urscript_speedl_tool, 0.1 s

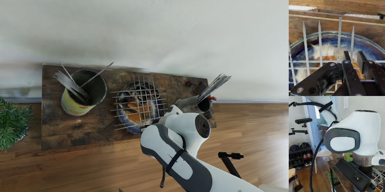R 391 695 68, -1 100 5, -98 0 -21, 19. Camera 769, 47 84 27, 87 -49 0

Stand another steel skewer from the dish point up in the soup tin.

speedl(in_tool([0.000, 0.000, 0.000, 0.00, 0.00, 0.00]), a=5)
rq_move(200)
